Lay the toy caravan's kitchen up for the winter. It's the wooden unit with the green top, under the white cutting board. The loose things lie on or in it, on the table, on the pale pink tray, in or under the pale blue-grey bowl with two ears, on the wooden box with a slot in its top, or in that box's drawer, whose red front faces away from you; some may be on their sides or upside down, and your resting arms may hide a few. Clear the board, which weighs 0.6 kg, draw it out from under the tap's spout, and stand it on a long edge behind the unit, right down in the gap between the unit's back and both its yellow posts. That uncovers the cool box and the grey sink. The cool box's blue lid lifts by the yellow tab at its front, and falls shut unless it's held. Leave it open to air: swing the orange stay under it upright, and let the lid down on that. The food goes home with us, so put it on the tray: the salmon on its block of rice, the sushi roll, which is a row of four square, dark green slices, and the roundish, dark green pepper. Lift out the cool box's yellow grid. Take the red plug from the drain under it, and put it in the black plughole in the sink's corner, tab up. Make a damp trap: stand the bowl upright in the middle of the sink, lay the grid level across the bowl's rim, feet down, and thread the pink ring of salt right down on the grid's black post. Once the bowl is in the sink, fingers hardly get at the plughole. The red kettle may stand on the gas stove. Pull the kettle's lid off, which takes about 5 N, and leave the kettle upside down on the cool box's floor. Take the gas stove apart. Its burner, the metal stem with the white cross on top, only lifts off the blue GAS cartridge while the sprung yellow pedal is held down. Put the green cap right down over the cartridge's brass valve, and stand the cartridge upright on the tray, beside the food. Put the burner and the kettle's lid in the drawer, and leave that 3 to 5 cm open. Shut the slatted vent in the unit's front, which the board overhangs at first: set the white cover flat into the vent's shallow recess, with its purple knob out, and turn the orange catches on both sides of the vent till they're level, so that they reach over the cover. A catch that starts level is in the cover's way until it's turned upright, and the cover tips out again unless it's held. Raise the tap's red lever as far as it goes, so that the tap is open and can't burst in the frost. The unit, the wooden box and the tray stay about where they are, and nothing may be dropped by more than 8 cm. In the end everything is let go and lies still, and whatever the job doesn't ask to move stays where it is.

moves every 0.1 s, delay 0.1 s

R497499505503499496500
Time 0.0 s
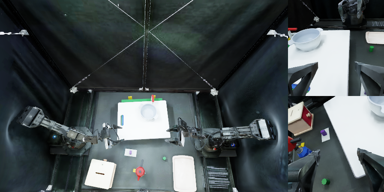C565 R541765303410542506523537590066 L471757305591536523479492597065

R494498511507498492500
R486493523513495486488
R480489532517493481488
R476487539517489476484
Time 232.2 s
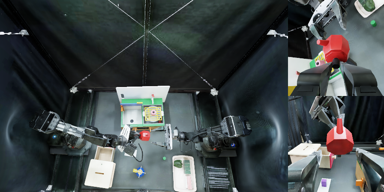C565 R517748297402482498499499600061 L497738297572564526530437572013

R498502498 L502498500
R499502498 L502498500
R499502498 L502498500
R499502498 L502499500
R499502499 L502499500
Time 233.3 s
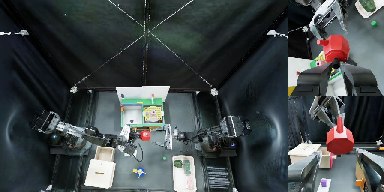C565 R517748298402481499499499600061 L498738297573563526530437572013

R493501501500501504500
R493501503500501505500
R495502502500501503500
R497502502
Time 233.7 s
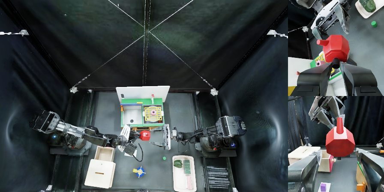C565 R515748298403477499499499600061 L498738297573563526530437572013

hold
hold
hold
hold
hold
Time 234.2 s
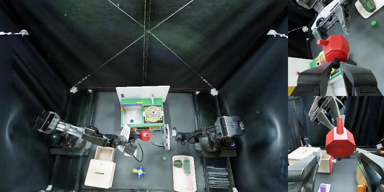C565 R514748298403476499499499600061 L498738297573564526530437572013

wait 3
R500499501
R499500503
R499500503
R500501502
R495499501
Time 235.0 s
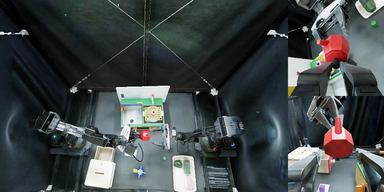C565 R514748298403476500500499600061 L498738297573563526530437572013

R490498501
R492499500
R493499500
R492499500
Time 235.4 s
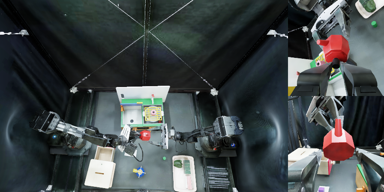C565 R511747298403476499500499600061 L498738297573563526530437572013

R491499500
R493499500
R493500500
R492498500
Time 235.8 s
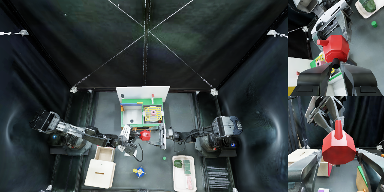C565 R509747298403476499500499600061 L498738297573563526529437572013

R493498500
R496500500
R498500500
R499500500499500500460
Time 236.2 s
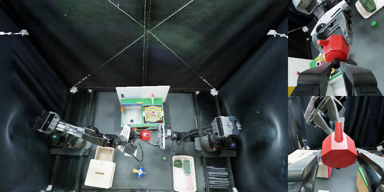C565 R507747298403476499500499600061 L498738297573563526529437572013

R500500500499500500460
R500500500500500500460
R500501499500500500460
R500501500500500500460
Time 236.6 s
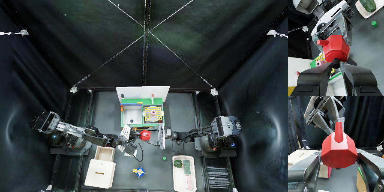C565 R507747299403476500500499600056 L498738297573563526529437572013

hold
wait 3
L495497499
L492494499
L487492500
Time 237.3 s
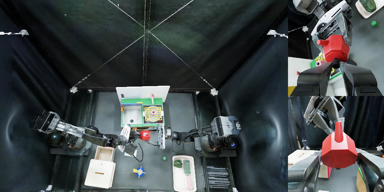C565 R507747299403475500500499600056 L498738297573563526529437572013

L484491500
L481489500
L478489500
L478492501
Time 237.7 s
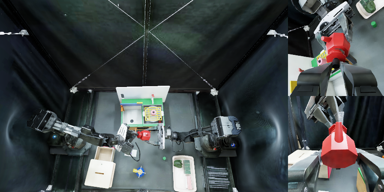C565 R506747299403476500500499600056 L493734297573563526528437573013

L478495500
L485500500
L491503499
L495506500
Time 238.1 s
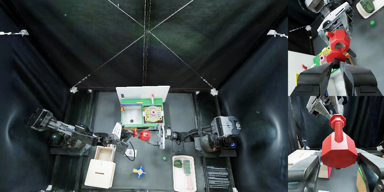C565 R506747299403476500500499600056 L488730297574562526527437573013

L496506500
L496506500
L496507500
L497504500
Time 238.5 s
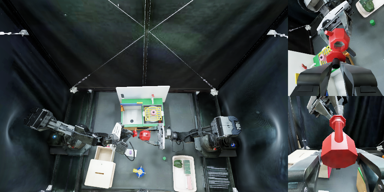C565 R507747299403476500500499600056 L487731297573563526528437572013

L498502500
L499502500
hold
L499502500
hold
L499502500
L499502500
L499502500
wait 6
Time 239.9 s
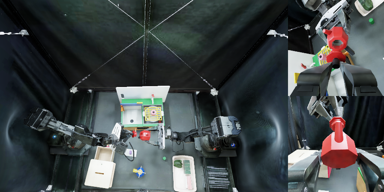C565 R507747299403476500500499600056 L487731297573563526529437572013

hold
R498502502504501497490 L496504499497496501490
R497503504508502494490 L493507498495491502490
R494504511516505489490 L486513494489483505490
R492503515523506486490 L481518492486477507490
R489504518528505482490 L477521489483472509490
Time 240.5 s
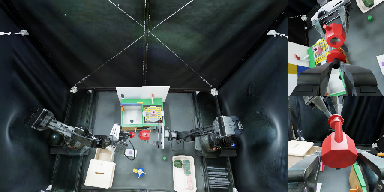C565 R505751301401489501503480598056 L482736296564571530518448583013

R488505520531505480490 L476521488481469510490
R488505520532503479490 L475522488480467510490
R488504520532501478490 L474522488480467510490
R488504521531498478490 L474522487480467510490
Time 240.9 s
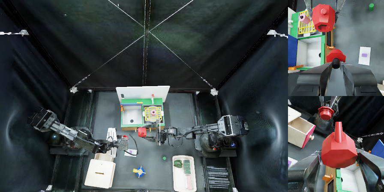C565 R502755307401512504497446584056 L475744293544584533491468594013

R488504521530497477490 L474522487479467510490
R488503521530495477490 L475523487479467510490
R488502519529493477490 L475523489479466511490
R487505521528491475490 L473526489479466512490
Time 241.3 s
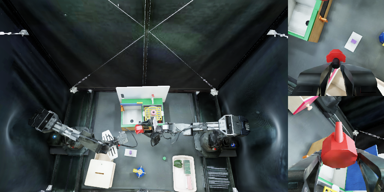C565 R499759314408538508473421555056 L466751289523595522456490589013

R488508522527490474490 L472527489480466512490
R488507522525488473490 L471527489479466512490
R488506521524487473490 L471526488479466511490
R488506520521485473490 L472525488479466511490
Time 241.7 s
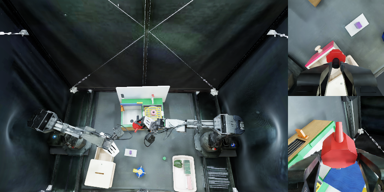C565 R495764322425565514436424514056 L455762286502600498421503561013

R488506520520483472490 L472525487479466511490
R489506521518482471490 L474522488480469510490
R489506521517481471490 L477520490482472509490
R490505521515480471490 L483515492486479507490
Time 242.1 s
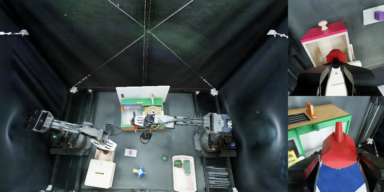C565 R493767329446582517416449483056 L446770283496597477405503530013

R490505522514479471490 L489511494490484506490
R491504521511480473490 L494506496495491504490
R492502519508482476490 L497504499498495502490
R494499515505487483490 L499502500
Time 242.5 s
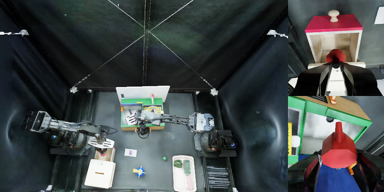C565 R489771336473594521413485454056 L442774282496594466401501515013

R496497511503491488490 L499502500
R498494507502496494490
R499492504
R499492503
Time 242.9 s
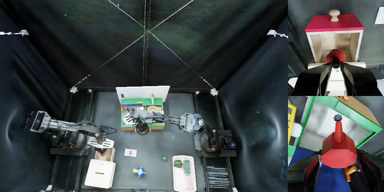C565 R488773339485596522417500444056 L442774282496594466401501514013

R500492502
R499492502
R499491502
R500491502
